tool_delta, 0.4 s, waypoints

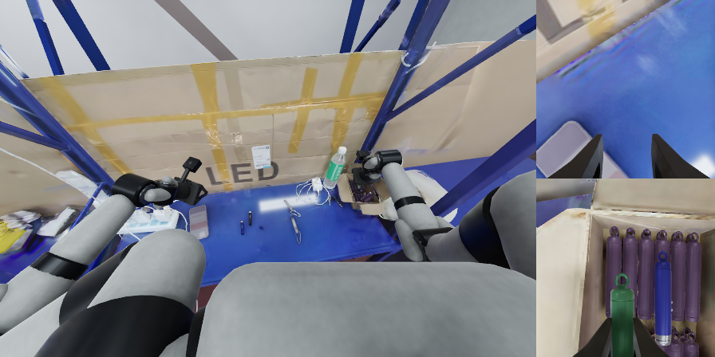R 401 564 528, 6 88 47, 100 -6 -2, 11. L -245 477 395, 28 77 58, 91 -1 -42, 26. Base. Camera 652, 0 72 70, 100 1 0

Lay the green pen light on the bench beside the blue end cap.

R438363445519507465489 L500500500500500500499 B500500500
